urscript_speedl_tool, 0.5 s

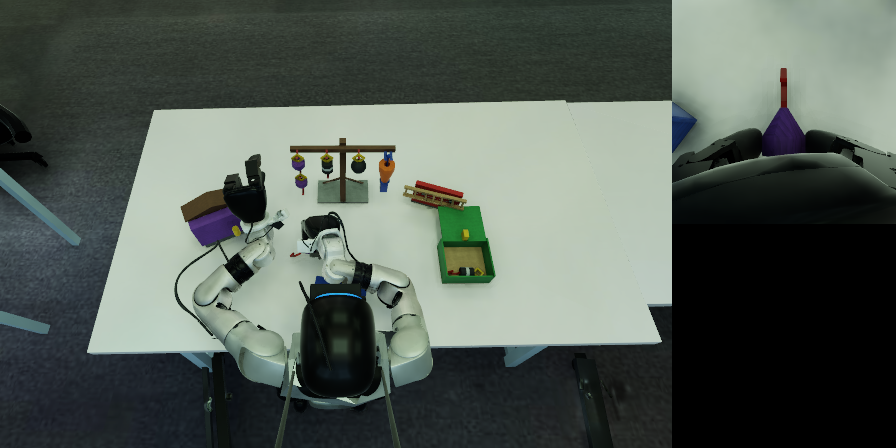R -83 943 443, -40 90 -19, -43 0 90, 29, tips -29 68 128, -29 105 124, -56 44 53. L -183 712 536, 18 8 98, 5 -100 7, 47, tips 27 55 123, 31 114 125, 53 41 49. Camera 995, -2 88 48, 100 2 0

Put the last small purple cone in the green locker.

speedl(in_tool([-0.099, -0.046, -0.074, -0.20, 0.17, 0.11]), a=5) # right
rq_move(213) # right
set_thumb([0.000, 0.000, 0.000]) # right
set_index([0.000, 0.000, 0.000]) # right
set_middle([0.000, 0.000, 0.000]) # right
speedl(in_tool([0.017, 0.015, -0.008, -0.05, -0.06, -0.20]), a=5) # left
rq_move(135) # left
set_thumb([0.000, 0.000, 0.000]) # left
set_index([0.000, 0.000, 0.000]) # left
set_middle([0.000, 0.000, 0.000]) # left
